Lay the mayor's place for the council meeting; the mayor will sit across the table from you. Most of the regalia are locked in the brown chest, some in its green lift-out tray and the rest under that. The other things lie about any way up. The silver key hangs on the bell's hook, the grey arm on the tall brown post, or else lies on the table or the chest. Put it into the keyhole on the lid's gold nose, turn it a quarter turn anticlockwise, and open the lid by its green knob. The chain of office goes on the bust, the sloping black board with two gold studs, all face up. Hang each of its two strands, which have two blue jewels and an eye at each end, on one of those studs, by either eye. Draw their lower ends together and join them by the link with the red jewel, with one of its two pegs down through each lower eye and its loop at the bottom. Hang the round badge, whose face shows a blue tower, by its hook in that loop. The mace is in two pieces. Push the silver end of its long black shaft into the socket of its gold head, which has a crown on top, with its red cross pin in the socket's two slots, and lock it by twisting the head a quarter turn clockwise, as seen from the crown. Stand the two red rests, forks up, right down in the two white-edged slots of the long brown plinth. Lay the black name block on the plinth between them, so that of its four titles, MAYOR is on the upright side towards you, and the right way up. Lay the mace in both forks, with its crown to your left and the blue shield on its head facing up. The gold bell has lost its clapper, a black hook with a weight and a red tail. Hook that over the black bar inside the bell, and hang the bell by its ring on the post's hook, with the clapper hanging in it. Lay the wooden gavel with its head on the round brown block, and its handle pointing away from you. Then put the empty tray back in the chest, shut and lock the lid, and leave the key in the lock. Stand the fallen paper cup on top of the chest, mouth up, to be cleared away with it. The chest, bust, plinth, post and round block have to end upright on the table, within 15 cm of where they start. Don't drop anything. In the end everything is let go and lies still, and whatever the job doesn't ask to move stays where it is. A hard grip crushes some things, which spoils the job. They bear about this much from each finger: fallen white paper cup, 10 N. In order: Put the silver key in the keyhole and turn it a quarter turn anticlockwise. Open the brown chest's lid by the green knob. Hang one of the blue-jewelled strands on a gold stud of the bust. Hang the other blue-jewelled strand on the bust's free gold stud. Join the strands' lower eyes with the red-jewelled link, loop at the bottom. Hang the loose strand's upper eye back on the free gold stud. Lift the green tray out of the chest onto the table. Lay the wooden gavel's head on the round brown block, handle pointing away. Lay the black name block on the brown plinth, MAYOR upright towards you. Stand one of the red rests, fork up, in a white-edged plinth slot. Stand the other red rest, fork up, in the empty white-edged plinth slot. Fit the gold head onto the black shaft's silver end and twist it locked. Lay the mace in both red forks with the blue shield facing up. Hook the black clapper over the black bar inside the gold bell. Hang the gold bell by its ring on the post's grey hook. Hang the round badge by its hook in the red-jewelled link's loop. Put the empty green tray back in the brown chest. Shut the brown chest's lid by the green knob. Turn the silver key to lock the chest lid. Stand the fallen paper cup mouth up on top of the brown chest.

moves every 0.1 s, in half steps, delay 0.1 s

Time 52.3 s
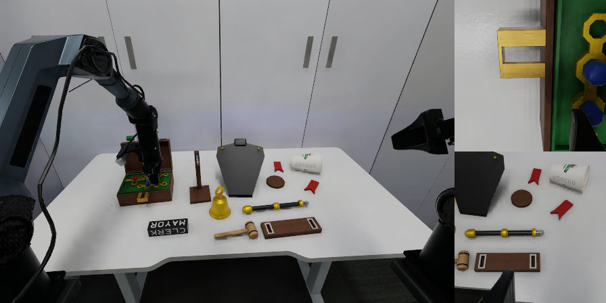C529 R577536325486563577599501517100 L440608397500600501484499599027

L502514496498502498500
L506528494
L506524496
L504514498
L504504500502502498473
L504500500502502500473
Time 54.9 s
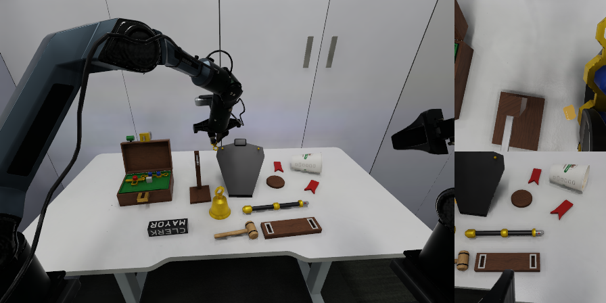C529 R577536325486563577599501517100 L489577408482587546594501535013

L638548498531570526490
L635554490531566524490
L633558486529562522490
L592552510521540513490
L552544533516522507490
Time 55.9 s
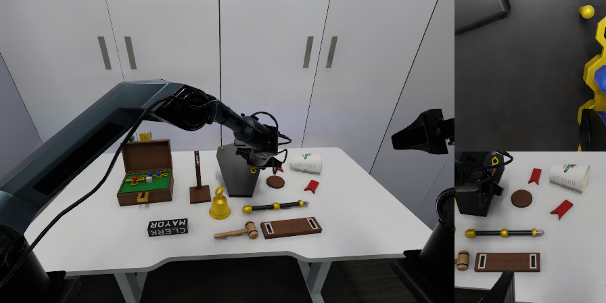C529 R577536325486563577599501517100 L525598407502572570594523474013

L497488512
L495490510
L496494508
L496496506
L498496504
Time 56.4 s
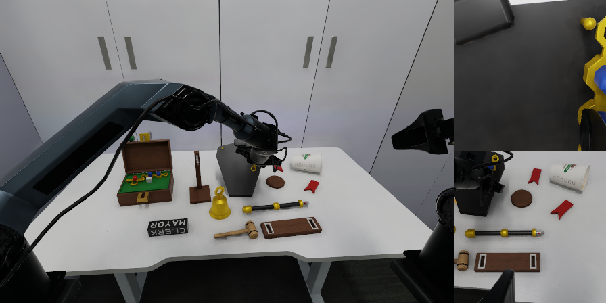C529 R577536325486563577599501517100 L525597408502571570594522475013

hold
hold
L496506508500496500490
L493514516498494498490
L493512514
L492512506
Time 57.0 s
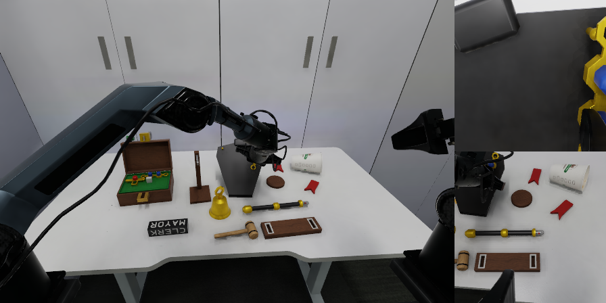C529 R577536325486563577599501517100 L525597411501570571595522477013

L496508498
L500506496
L500506496
L500506496
L500506496
L500504496
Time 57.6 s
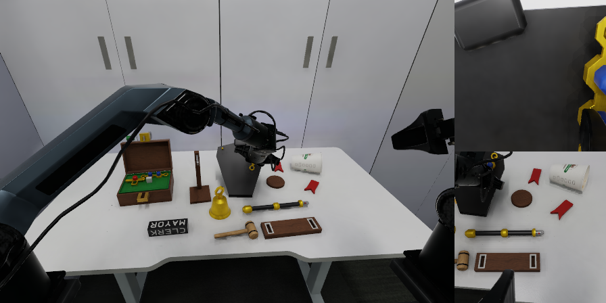C529 R577536325486563577599501517100 L524598411501571571595521478013

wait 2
L502502496
L502502494498502500490
L502502494
L502500494
L504498496
L504496498
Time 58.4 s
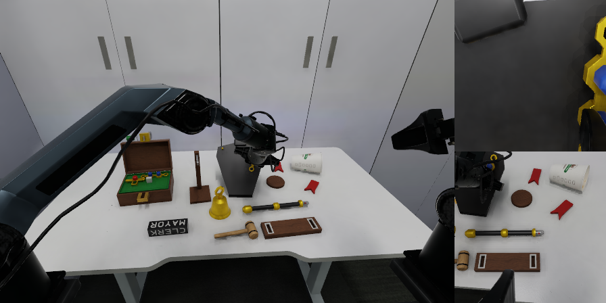C529 R577536325486563577599501517100 L523599411500572570595521478013

L504496498
L504496498
L504494500
L504494502
L502494502
L502494502
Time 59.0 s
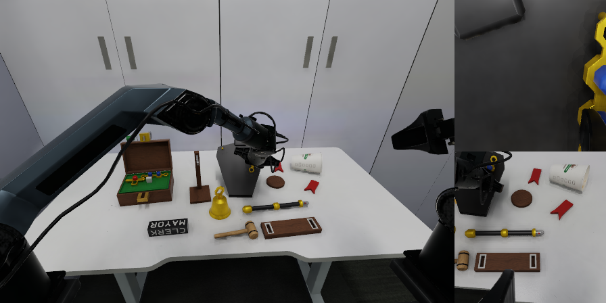C529 R577536325486563577599501517100 L523600410500572569595522477013

L502494502
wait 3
L504498502
L506496502502500500490
L506496502
hold
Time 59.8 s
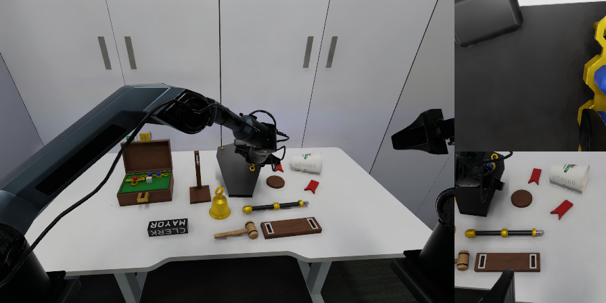C529 R577536325486563577599501517100 L524598411501572570595521477013

L500506500
L496508500
L496508500
L496508500
L496506500
L498506500
L498506500
L498504500
hold
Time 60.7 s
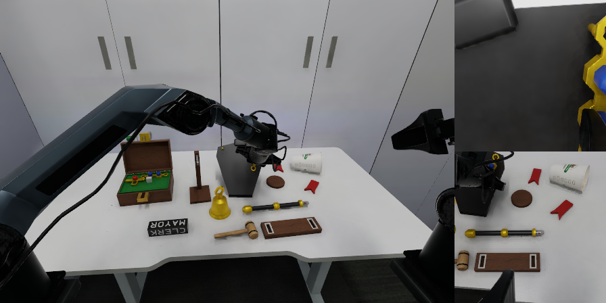C529 R577536325486563577599501517100 L525598411501571570595521477013

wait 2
L498502504
L495506510
L493508512
L491512513
L493512512
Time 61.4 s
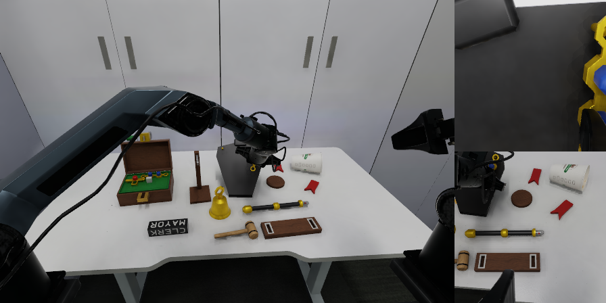C529 R577536325486563577599501517100 L524599411501571570595521477013

L496512508
L498508506
L500506504
L498504504
L498504504
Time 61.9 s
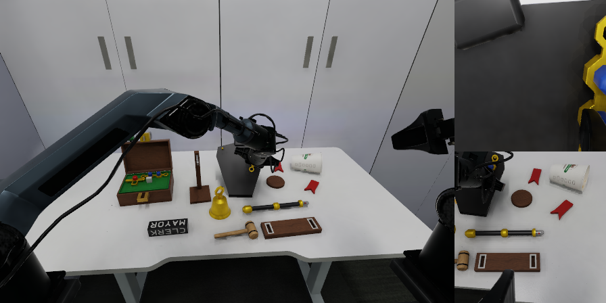C529 R577536325486563577599501517100 L524600412500571570595522477013

L498504502
L498504502
L498504502
L498504502
L498504500
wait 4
L498502498500500500514
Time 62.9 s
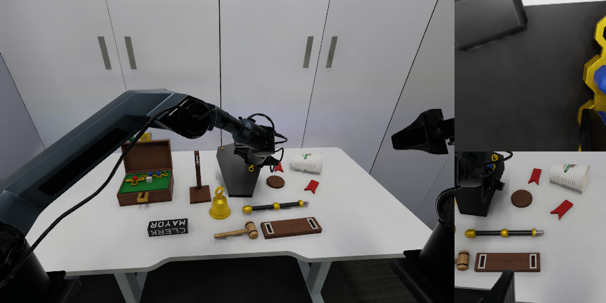C529 R577536325486563577599501517100 L523600413501571570595522477013

L498502498500500500514
L500500500500500500511
L502496502
L502496502
L502496502
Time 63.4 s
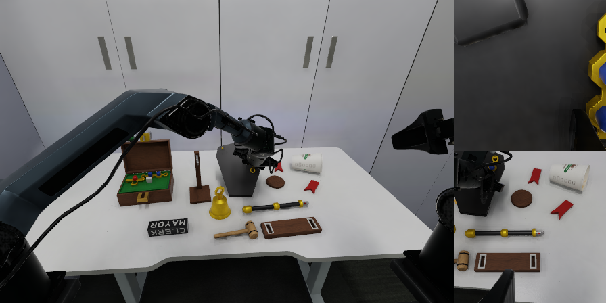C529 R577536325486563577599501517100 L523601412500571570595522477026

L502496502
L502488492
L505480482
L500460464500502500500
L501438450500504502500
L463416478495516524500
L423404511489526543500
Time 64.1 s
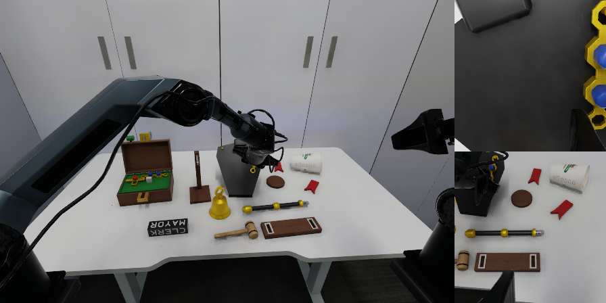C529 R577536325486563577599501517100 L522596407500572569594524475026

L386408531482536563500
L360418536476540571500
L350436529470548572500
L351448519462554572500
L351466509456560569500
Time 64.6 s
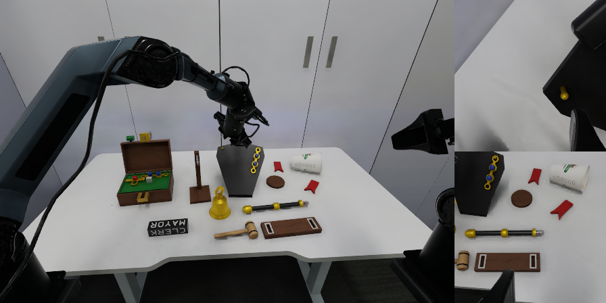C529 R577536325486563577599501517100 L498578415487578561566552446026

L352480503450566567500
L352494495446572559500
L352504489443578553500
L359528479443582545500
L365552472442586539500
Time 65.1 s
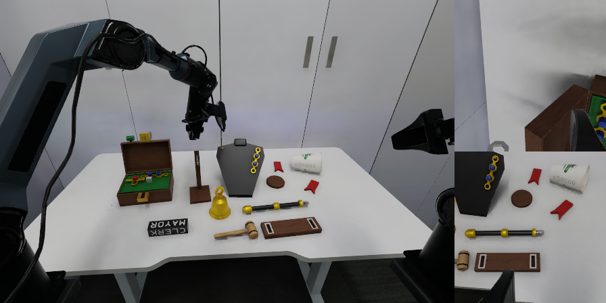C529 R577536325486563577599501517100 L466576416475588540507543410026

L382582469444584529500
L396600468449580521500
L417618473457572509500
L431632474464564506500
L457620485476540501500
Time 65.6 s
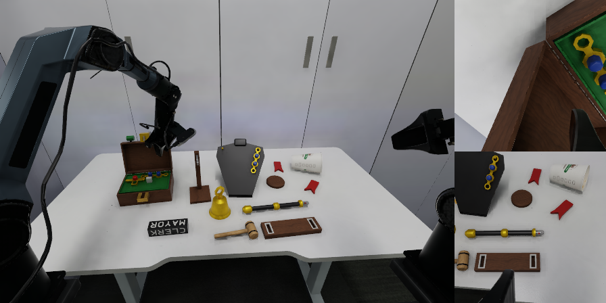C529 R577536325486563577599501517100 L443590412475594522456509411026

L476602497488520499500
L494562500496508498500
L504530502
L506508502
L504504500
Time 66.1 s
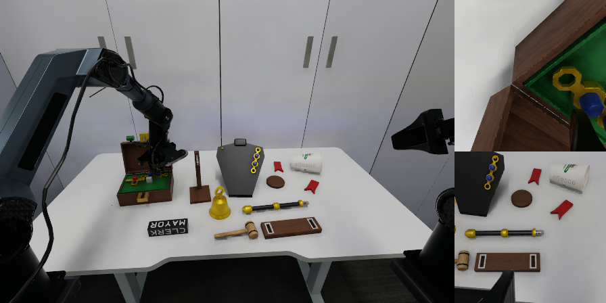C529 R577536325486563577599501517100 L436607410478596516442500419026

L502504498
L502504498
L502504498
L502504498
L502504498
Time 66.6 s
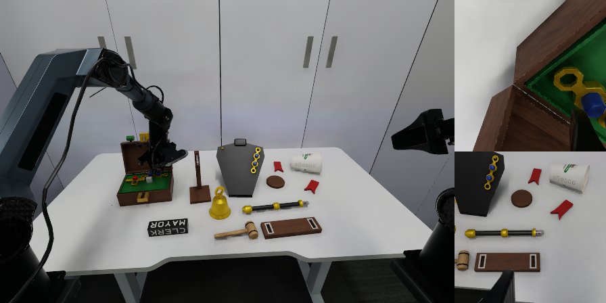C529 R577536325486563577599501517100 L437608410478596516441501419026

hold
hold
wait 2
L500514502
L496526506
L496522506
